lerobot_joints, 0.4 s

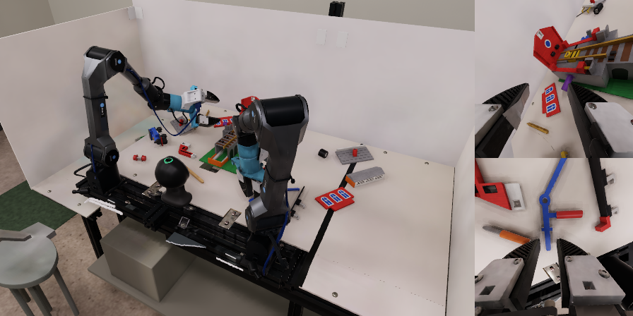R joints 43 79 -37 -7 56 72, 145 -175 169, 3 -10 -99, -39 -92 8, 30. L joints -3 102 -43 56 -42 11, 440 142 249, 74 -57 -36, -64 -42 -64, 69. Camera -543 -509 840, 71 40 -57, 49 -87 0
{"right_j1.pos": 43.0, "right_j2.pos": 78.8, "right_j3.pos": -36.6, "right_j4.pos": -6.7, "right_j5.pos": 55.7, "right_j6.pos": 72.2, "right_grip.pos": 32, "left_j1.pos": -3.0, "left_j2.pos": 101.6, "left_j3.pos": -43.5, "left_j4.pos": 55.6, "left_j5.pos": -42.0, "left_j6.pos": 11.2, "left_grip.pos": 74}

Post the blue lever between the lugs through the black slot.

{"right_j1.pos": 42.5, "right_j2.pos": 80.2, "right_j3.pos": -35.8, "right_j4.pos": -7.5, "right_j5.pos": 53.1, "right_j6.pos": 72.4, "right_grip.pos": 31, "left_j1.pos": -3.0, "left_j2.pos": 101.6, "left_j3.pos": -43.5, "left_j4.pos": 55.6, "left_j5.pos": -42.0, "left_j6.pos": 11.2, "left_grip.pos": 74}
